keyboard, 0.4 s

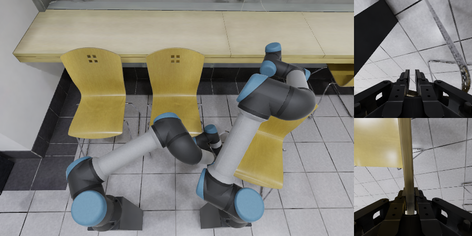R 627 901 747, 39 88 -27, 29 16 94, 10. L 339 1283 417, 38 78 -49, 49 28 83, 11. Camera 988, 1 86 52, 100 -2 0

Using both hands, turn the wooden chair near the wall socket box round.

R> d5 f9 w14 k1 x5 L> d3 f1 w7 x1
